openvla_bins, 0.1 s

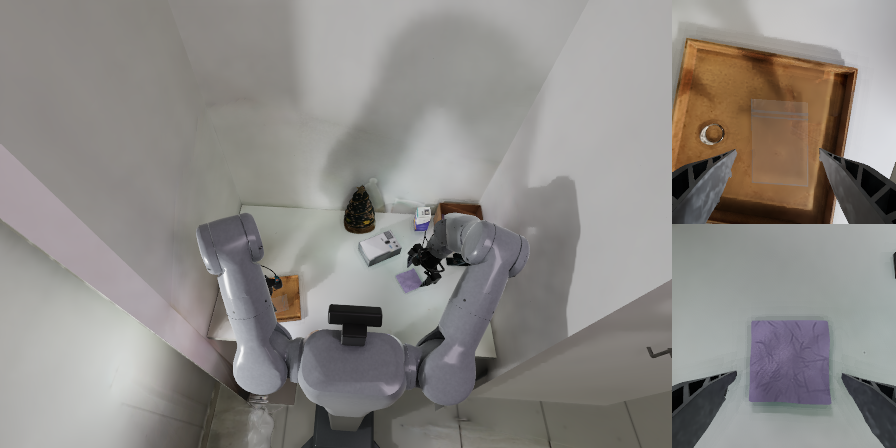R 278 181 1266, -32 63 70, -38 -77 52, 82. L -216 261 1205, 22 49 84, 29 79 -53, 66. Camera 1187, 0 -56 -83

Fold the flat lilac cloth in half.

128 129 129 128 128 128 255 128 128 129 128 128 128 205
